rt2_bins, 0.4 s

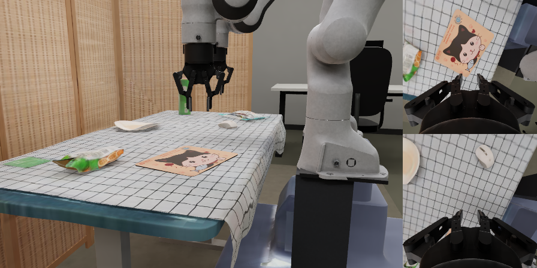R 393 -55 182, 3 -1 -100, -95 -30 -2, 38. L 325 347 176, 0 -1 -100, -96 -28 0, 38. Camera 43 1215 286, 30 -93 -20, -95 -30 0

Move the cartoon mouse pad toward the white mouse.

0 153 200 76 128 129 155 140 126 165 77 127 127 155 140
